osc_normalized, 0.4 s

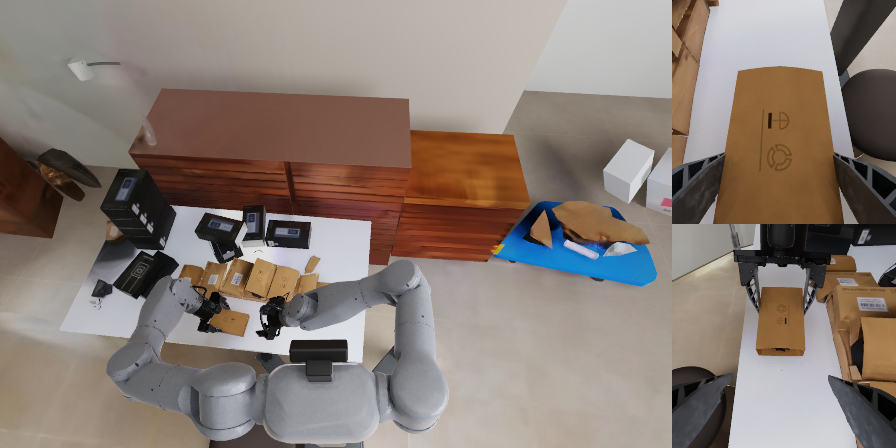R 296 227 134, 15 69 -71, 98 -21 1, 78. L 324 380 49, -8 -44 -89, -98 19 -1, 75. Camera -111 -40 1357, 54 1 -84, -1 -100 -1

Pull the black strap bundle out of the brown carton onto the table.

[0.006, 0.039, -0.086, 0.008, 0.011, 0.011, -0.63, 0.004, -0.023, -0.034, 0.209, -0.043, -0.022, -0.64]
